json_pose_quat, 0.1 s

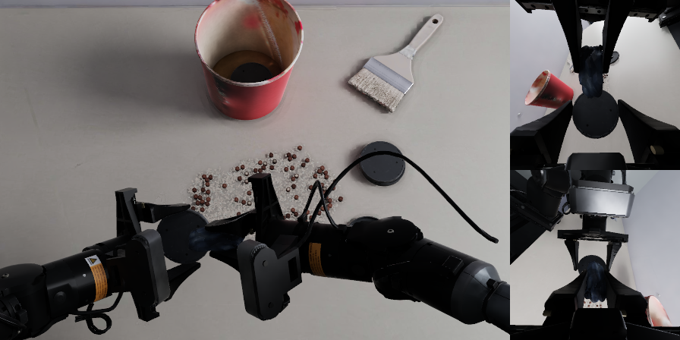R 189 40 196, 22 85 -48, 80 13 59, 26. L 203 89 153, 46 -71 -53, -83 -14 -54, 73. Camera -2 -8 850, 40 1 -92, 0 -100 -1
{"right": {"position": [0.189, 0.040, 0.196], "rotation": [0.144, -0.445, -0.737, -0.487], "gripper": 0.026}, "left": {"position": [0.203, 0.089, 0.153], "rotation": [0.075, 0.582, -0.653, 0.479], "gripper": 0.073}}

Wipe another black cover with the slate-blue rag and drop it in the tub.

{"right": {"position": [0.188, 0.049, 0.185], "rotation": [0.163, -0.450, -0.734, -0.482], "gripper": 0.000}, "left": {"position": [0.202, 0.092, 0.154], "rotation": [0.066, 0.573, -0.658, 0.484], "gripper": 0.033}}
